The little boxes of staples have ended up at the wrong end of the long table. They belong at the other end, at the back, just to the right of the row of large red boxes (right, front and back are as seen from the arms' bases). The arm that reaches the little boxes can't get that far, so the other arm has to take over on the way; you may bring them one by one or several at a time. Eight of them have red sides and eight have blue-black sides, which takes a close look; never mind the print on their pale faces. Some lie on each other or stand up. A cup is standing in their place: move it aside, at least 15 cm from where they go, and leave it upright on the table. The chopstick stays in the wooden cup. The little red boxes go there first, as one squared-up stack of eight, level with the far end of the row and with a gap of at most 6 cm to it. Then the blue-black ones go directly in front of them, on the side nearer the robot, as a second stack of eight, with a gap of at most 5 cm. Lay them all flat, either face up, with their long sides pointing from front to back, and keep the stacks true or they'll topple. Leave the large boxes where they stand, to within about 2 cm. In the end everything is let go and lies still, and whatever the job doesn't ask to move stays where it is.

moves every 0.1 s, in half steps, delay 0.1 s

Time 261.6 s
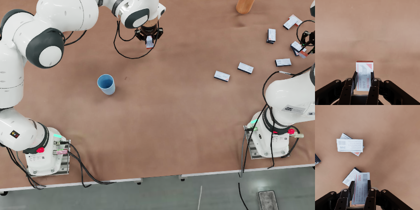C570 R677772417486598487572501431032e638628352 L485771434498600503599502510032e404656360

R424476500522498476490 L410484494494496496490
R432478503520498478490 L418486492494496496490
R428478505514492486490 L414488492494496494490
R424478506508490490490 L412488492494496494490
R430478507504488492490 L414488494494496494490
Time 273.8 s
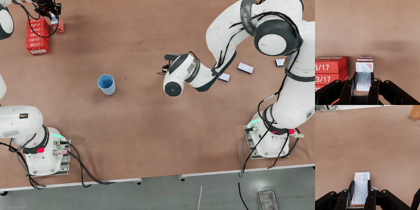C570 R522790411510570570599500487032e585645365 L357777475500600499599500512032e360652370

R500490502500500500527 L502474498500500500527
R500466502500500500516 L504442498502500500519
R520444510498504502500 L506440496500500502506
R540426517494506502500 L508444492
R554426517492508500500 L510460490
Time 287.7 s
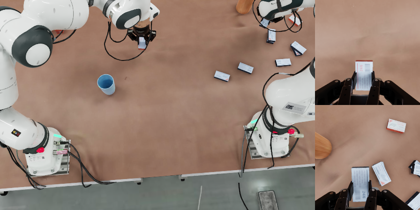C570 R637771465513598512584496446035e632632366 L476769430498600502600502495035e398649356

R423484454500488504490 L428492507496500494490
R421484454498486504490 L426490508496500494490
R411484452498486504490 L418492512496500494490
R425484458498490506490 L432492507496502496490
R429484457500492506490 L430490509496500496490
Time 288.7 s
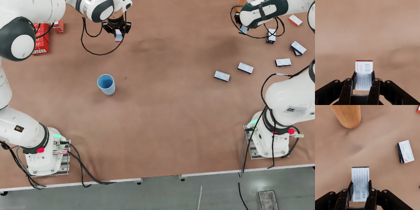C570 R609771455509599510592496461035e625630361 L447769441498600501600502500035e387643356

R423484456498490504490 L430492511496500496490
R417484454498490504490 L424492516
R415484452498490504490 L422492518498500494490
R421484454498490504490 L428492515498500494490
R419486454498490504490 L426492516498500494490
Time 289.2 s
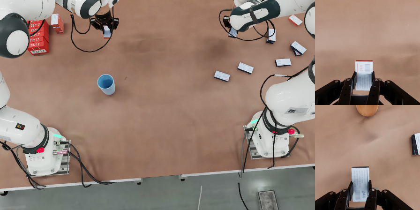C570 R593771449508599509595495469035e621630360 L431769447497600501600503502035e382642356

R417488454498488504490 L424490516498500494490
R421490456498490506490 L430490515498500494490
R419494458498490506490 L428492517498500494490
R417498458498490506490 L426492518498500494490
R421502462496490504490 L432494517498500494490
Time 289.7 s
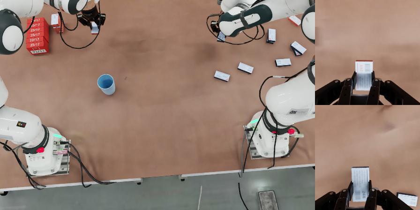C570 R579771443506599508597496476035e618630359 L416768452497600500600503504035e378641357

R415508462496488504490 L430492519498500494490
R411514464496488504490 L428492521498500494490
R413518472496488506490 L434492521500500494490
R411522476494488504490 L433492525500500494490
R410526480496486504490 L433492529500500494490
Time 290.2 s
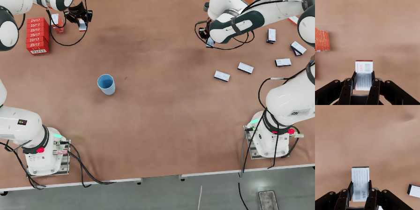C570 R563773435505600506599496485035e615630360 L398769458497600500600503507035e373641358

R414528482496486504490 L437492529498500494490
R412530482496486504490 L435492535498500494490
R410532480496486504490 L433494537498500494490
R414532482496488504490 L437498537498500494490
R410532480496486504490 L435502539496500492490
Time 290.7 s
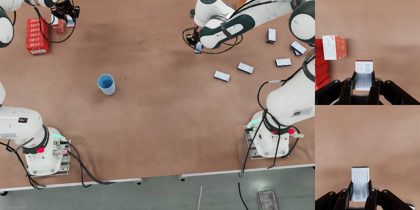C570 R548778429503600505600497494035e610634366 L382767463497600502599503510035e369642359

R408532480496486504490 L435504539496500492490
R412530482496486504490 L437506541494502494490
R410532480496486504490 L435506541494500494490
R408532480496486504490 L435506543496500494490
R412532480496488504490 L439506543496500492490
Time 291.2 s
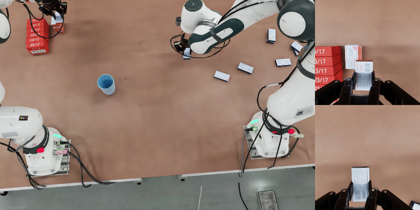C570 R534783425502600503600498502035e605639372 L368767468497600501599503512035e365643362

R418530482496488502490 L457510535496502492490
R428528487496490502490 L475514529496502492490
R438526491498490502490 L492514522496504494490
R448522495498492504490 L502514518496504494490
R458516499498494502490 L504510514496504494490
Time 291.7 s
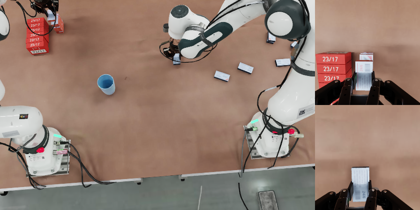C570 R520789419501600500599499510035e598645377 L356768473497600501599502515035e361647365

R470514503 L506514512496504494490
R478510504 L506518510496504494490
R484510506 L506522510496504494490
R486510504 L508524510496504494490
R486510504 L508526512498506494490
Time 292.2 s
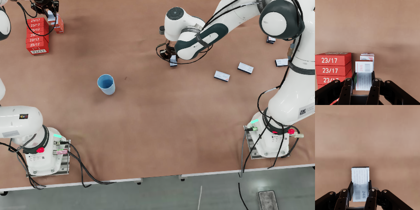C570 R517792419501600499599499512035e596648379 L356770473497600501599503515035e361648366

R486510504 L508526514498506494490
R486506504 L508518516500504494490
R486504504 L506512516500504494490
R486500504 L506508516500504494490
R486500504 L508504516500504494490
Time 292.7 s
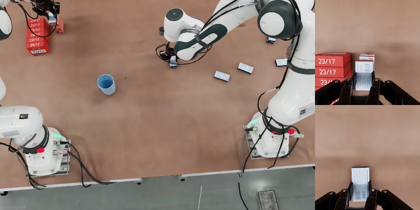C570 R517793419502600499599498512035e595649380 L356773473497600500599503514035e361649368

R488500504 L508504514500504494490
R488500504 L508506514500504494490
R488500504 L508506512500504494490
R490500502 L506506508
R492500500 L504504504
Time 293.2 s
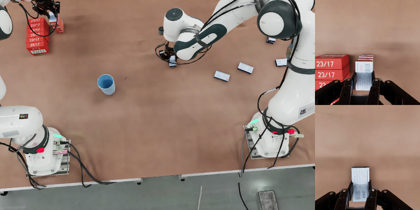C570 R516793419502600499599498512035e595649380 L356773474499600500599501513035e361650368

hold
L504498498
L504496496
L504496496
L502496494
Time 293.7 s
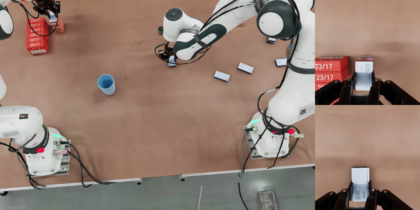C570 R515793419501600500599499512035e594650380 L356774475500600500599500512035e360651369

L502496496
L500496496
L500496496
L500496496
L500496496
L500496496
L500496496
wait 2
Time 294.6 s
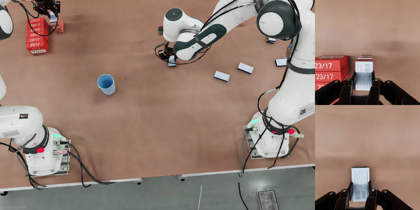C570 R515793419501600500599500512035e594650380 L357774475500600500599500512035e360651369

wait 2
L500502496
R502502500 L500508494
R502506500 L502514492
R502506500 L502514494
R502506500 L500510496
R502506500500500502524 L500506502502500500524
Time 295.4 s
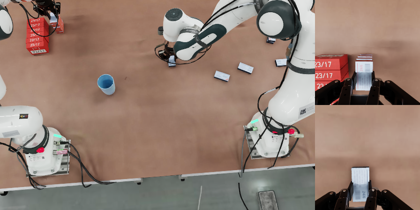C570 R515793419501600500599499512035e594650380 L357775474500600499599500512035e360651369

R502506500500500502524 L500504504502500500524
R502504500500500500524 L500504504502500500524
R506504500500500500515 L500504504502500500518
R504502500 L500504504
L500504504
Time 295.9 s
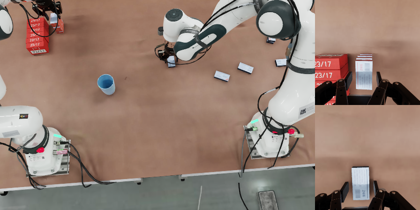C570 R515794419500600500599500512058e594650380 L357775474500600499599500512059e360651369

L500504502
L500504502
hold
hold
hold
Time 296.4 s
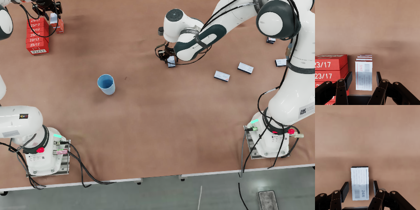C570 R515794419500600500599500512058e595650380 L357775474500600500599500512059e360651369

hold
R504472500 L500480500
R508446502 L502460500
R528424509500498500500 L506456498
R550410513500496498500 L512458496
R570406511496492498500 L514464490
R560430501496492498500 L512476488
R566438501494492498500 L530484479
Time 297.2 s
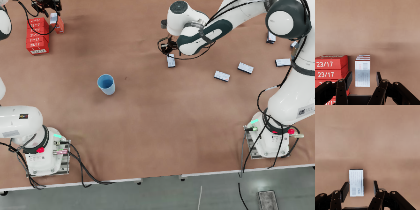C570 R518785423499600502599501513058e599645377 L358770475501600501599499512059e361649367

R570442499494492498500 L547486473
R578440502494490498500 L563486465
R588442508494490498500 L577486460496496502500
R594446512494490498500 L583486458498494504500
R590454510496490498500 L579486460498494504500
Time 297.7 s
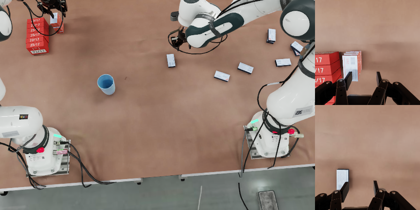C570 R532776428500600502598500518058e607638371 L368769472502600500599498510059e363647366

R590462510496490500500 L577488460500494504500
R590468508496490500500 L575488462500496504500
R584472508494490500500 L569490465500496504500
R584476512496490502500 L569490465500496504500
R584480514496488502500 L571490467502496506500
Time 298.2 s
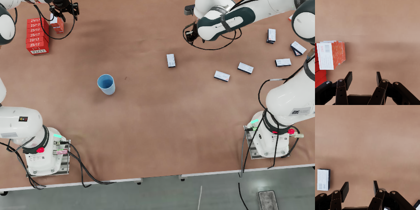C570 R549772434501600502597499523058e613633365 L384769466502600499599498511059e368645363

R580482514496490502500 L569490467502496506500
R582482518498490502500 L571490467502496506500
R584484520498490504500 L571488467502496506500
R580484520498490504500 L565488469502496506500
R582484522498490504500 L565488469502496508500
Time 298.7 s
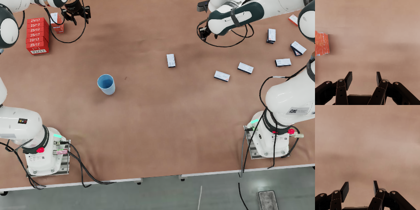C570 R565771439502600500596498528058e617631363 L399769461503600499599497511059e372643361

R582484522498490504500 L567490469502496508500
R578484520500490504500 L563490471502496508500
R578484522500490504500 L565490471502498508500
R580484522500490504500 L565490471502498508500
R576484522498490504500 L561490473504498508500
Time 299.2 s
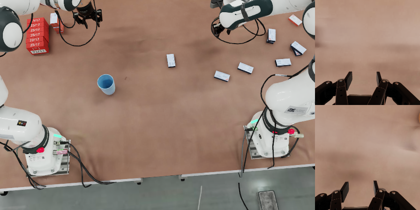C570 R582771445502600500594498534058e621631362 L414769455504600498599497511059e376643359

R579484524498490504500 L563492473504498508500
R581484524498490504500 L565492473504498510500
R575484524498492506500 L561492475504498510500
R577484526498492506500 L563492475504498510500
R577484530500490506500 L566492477504498510500
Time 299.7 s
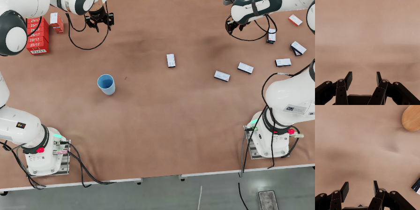C570 R599771450502600500592498538058e624630362 L429769449504600498599496511059e381642358

R571482531500490506500 L562492481504496510500
R571482535500490506500 L564494483504496510500
R573482539498490506500 L568496485504498508500
R569484539498490506500 L566496489504498508500
R571488541498490506500 L572500493504498508500
